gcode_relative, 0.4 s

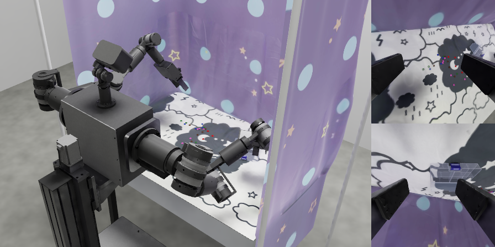R 578 -295 95, 51 23 -83, -40 91 0, 71. L 645 214 209, 41 -41 -82, -35 -90 28, 86. Camera -773 -1010 1260, 63 53 -56, 64 -76 0

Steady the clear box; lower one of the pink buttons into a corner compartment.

T1 G91 G1 X3.0 Y0.2 Z-0.5 A-0.3 B-0.5 C0.3 S70.4
T2 G91 G1 X3.7 Y-1.3 Z1.3 A-0.6 B-0.1 C0.7 S86.0
